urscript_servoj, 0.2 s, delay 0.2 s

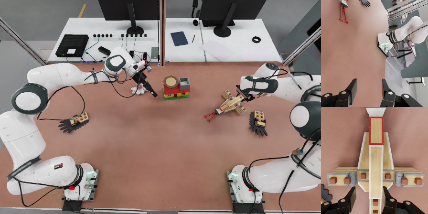R joints 4 15 -12 -129 4 144 -132, 543 -602 116, 0 -2 -100, 86 51 -1, 51. L joints 19 51 -64 -92 -18 110 31, 452 45 302, -60 -66 -46, -52 -11 85, 46. Camera 1 -1 1046, 44 1 -90, 1 -100 -1
servoj([0.0689, 0.2546, -0.2026, -2.2448, 0.0763, 2.5128, -2.3008]) # right
rq_move(109) # right
servoj([0.3362, 0.8917, -1.1166, -1.6047, -0.3145, 1.9190, 0.5401]) # left
rq_move(122) # left

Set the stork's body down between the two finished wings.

servoj([0.0644, 0.2897, -0.1787, -2.2119, 0.1175, 2.4986, -2.3079]) # right
rq_move(106) # right
rq_move(121) # left
